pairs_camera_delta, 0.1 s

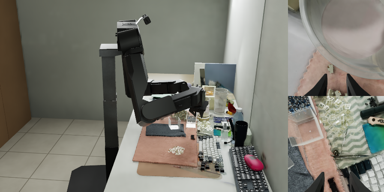R 298 105 1733, 19 72 67, 89 16 -43, 32. L 304 69 2020, 44 80 39, 32 27 -91, 25. Base. Camera 810, 0 -94 -34

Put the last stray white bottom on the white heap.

R: position x=+0 y=+0 z=+0 grip=+1 | L: position x=+3 y=+12 z=+9 rotation rx=+1.1 ry=+0.5 rz=+0.2 grip=+1 | base forward=+0 left=+0 turn_left=+0.0
